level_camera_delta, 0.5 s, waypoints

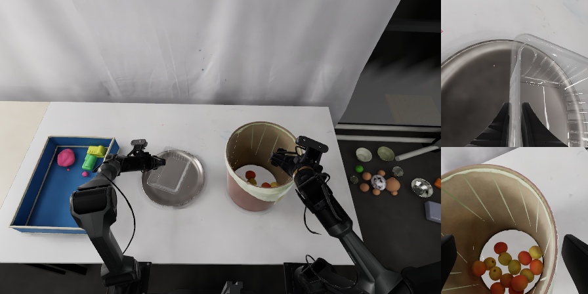R 237 703 397, 6 66 75, 92 25 -29, 90. L -213 968 523, 57 70 44, 82 -50 -27, 8. Camera 1051, 2 85 52, 100 -3 0

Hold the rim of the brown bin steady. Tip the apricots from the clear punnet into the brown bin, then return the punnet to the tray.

R499500499498501499501 L499555497498500494498
